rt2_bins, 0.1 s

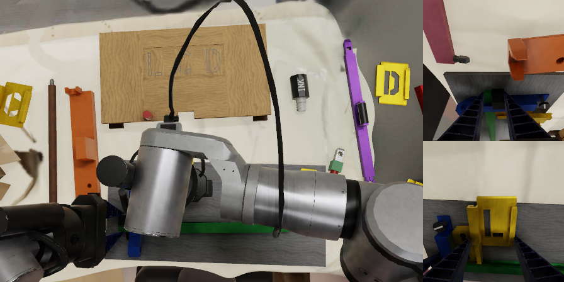R 282 50 14, 1 2 -100, 2 -100 -2, 67. L 215 160 6, 0 -30 -95, 100 1 0, 33. Camera 304 1 749, 10 -3 -100, 0 -100 3

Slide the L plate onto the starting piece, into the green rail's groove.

0 126 128 128 128 128 128 191 128 128 128 128 128 128 255
